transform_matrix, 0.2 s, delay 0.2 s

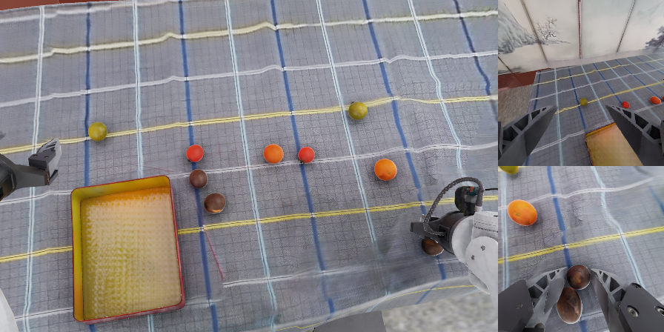R 304 -366 17, 41 -11 -90, -26 -97 0, 39. L 460 301 239, 78 -21 -59, -27 -96 -1, 79. Camera 89 15 901, 40 -5 -92, -13 -99 0
right matrix: 0.874 -0.259 0.412 0.304 -0.235 -0.966 -0.109 -0.366 0.426 -0.001 -0.905 0.017; gripper: 0.039
left matrix: 0.564 -0.271 0.780 0.460 -0.171 -0.962 -0.211 0.301 0.808 -0.014 -0.589 0.239; gripper: 0.079

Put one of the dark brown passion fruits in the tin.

right matrix: 0.873 -0.259 0.414 0.305 -0.235 -0.966 -0.109 -0.366 0.428 -0.002 -0.904 0.017; gripper: 0.030
